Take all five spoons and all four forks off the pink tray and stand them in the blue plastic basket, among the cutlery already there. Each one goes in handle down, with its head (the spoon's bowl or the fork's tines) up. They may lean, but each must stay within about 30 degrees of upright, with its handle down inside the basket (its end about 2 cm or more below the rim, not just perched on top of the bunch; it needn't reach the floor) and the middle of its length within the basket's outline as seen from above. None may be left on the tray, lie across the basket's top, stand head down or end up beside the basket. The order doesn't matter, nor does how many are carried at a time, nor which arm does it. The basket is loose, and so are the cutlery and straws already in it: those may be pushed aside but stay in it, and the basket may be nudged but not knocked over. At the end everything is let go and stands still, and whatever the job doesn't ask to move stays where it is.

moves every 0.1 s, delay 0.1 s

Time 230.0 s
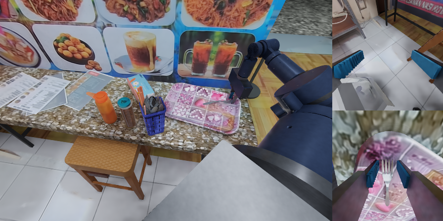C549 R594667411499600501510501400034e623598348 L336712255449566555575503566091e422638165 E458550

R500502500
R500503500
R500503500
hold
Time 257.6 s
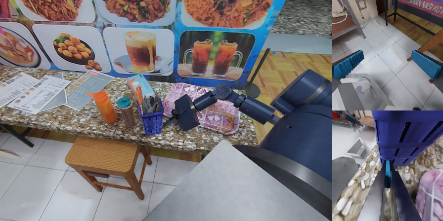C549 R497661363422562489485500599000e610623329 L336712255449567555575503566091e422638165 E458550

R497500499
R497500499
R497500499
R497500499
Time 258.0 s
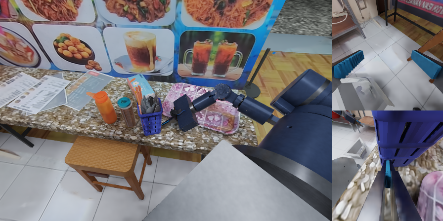C549 R496661363422562489486500599000e609623329 L336712255449567555575503566091e422638165 E458550

R498500499
hold
R499500500
R498500500
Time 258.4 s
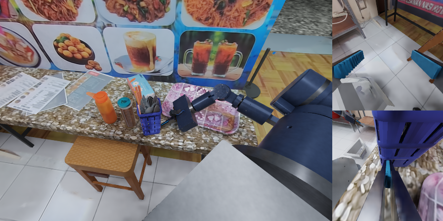C549 R495661362422562489485499599000e609623329 L336712255449567555575503566091e422638165 E458550

R497500499
R497499499
R497500499
R498500499
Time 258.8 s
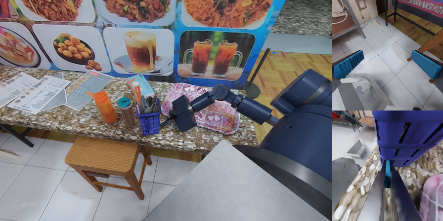C549 R494661362422562489486500599000e608623329 L336712255449567555575503566091e422638165 E458550

R498500500
hold
hold
hold
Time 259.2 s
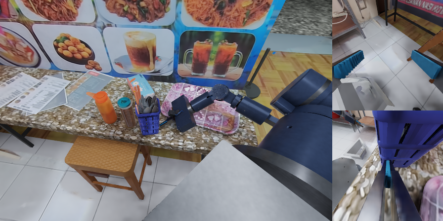C549 R493660362422562489485499599000e608623329 L336712255449567555575503566091e422638165 E458550

hold
R505497501500500500540
R510495503500500500540
R512495504500500500540
R513495503500500500524
R513495504500500500510
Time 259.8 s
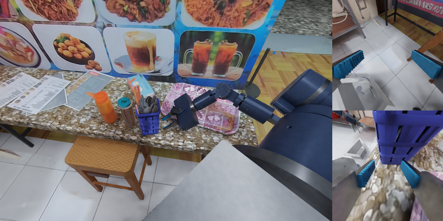C549 R497659363422562489486499599054e610622329 L336712255449567555575503566091e422638165 E458550

R520482506
R528469508
R526461508
R520456506
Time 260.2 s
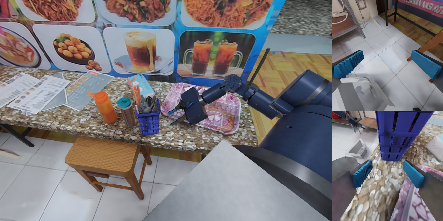C549 R506649366422562489486499599059e616618331 L336712255449567555575503566091e422638165 E458550

R518455505
R518454505
R510473503
R503493502
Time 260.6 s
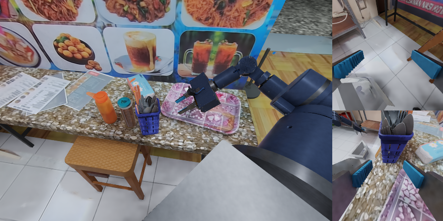C549 R513631368422561489486499599059e622611335 L336712255449567555575503566091e422638165 E458550

hold
hold
hold
hold
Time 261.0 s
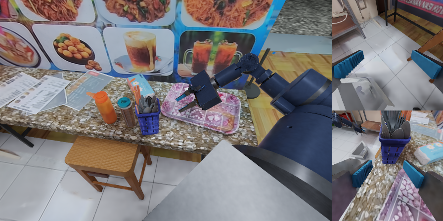C549 R513630368422561489485499599059e622610336 L336712255449567555575503566091e422638165 E458550

hold
hold
hold
hold
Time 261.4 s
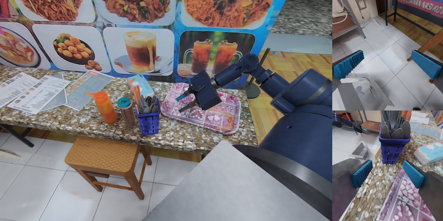C549 R513630368422561489485499599059e622610336 L336712255449567555575503566091e422638165 E458550

hold
hold
hold
hold
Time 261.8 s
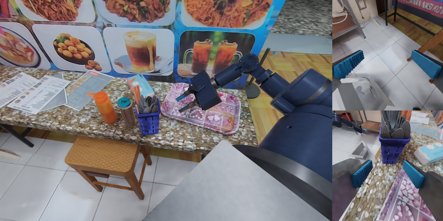C549 R513630368422561489485499599059e622610336 L336712255449567555575503566091e422638165 E458550

hold
hold
hold
hold
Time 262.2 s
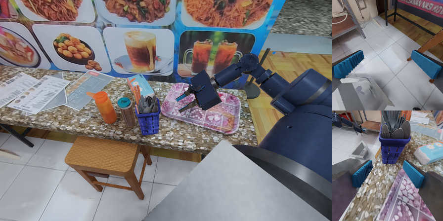C549 R513630368422561489485499599059e622610336 L336712255449567555575503566091e422638165 E458550

done
